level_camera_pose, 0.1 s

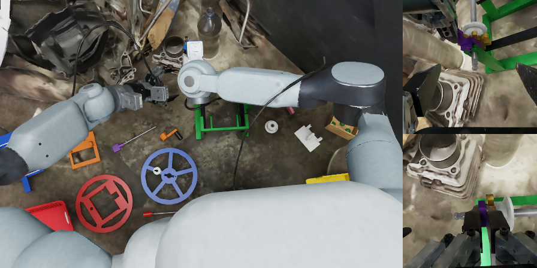R -21 1005 444, -4 88 47, 100 1 5, 7. L -81 989 390, 67 60 44, 4 55 -83, 80. Camera 1194, 0 98 22, 100 0 0
R495751361496588547600501505007 L480747348567560544504555417080

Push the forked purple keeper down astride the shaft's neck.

R495751361497588547600500506000
